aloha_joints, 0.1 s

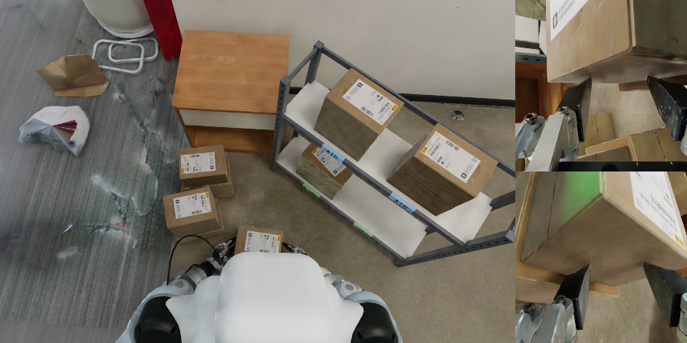R joints -105 61 17 103 -57 24 -4, 228 -81 155, 59 66 -47, 67 -7 74, 47. L joints 106 -53 -11 -106 63 -8 -4, 245 108 158, 66 -55 -51, -58 7 -81, 47. Camera 46 26 1519, 34 0 -94, 3 -100 1
[1.844, -0.922, -0.201, -1.855, 1.103, -0.139, -0.062, 0.46, -1.836, 1.072, 0.298, 1.792, -0.994, 0.423, -0.062, 0.46]

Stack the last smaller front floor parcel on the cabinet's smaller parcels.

[1.837, -0.935, -0.186, -1.866, 1.113, -0.126, -0.052, 0.46, -1.834, 1.084, 0.286, 1.806, -1.001, 0.406, -0.075, 0.47]
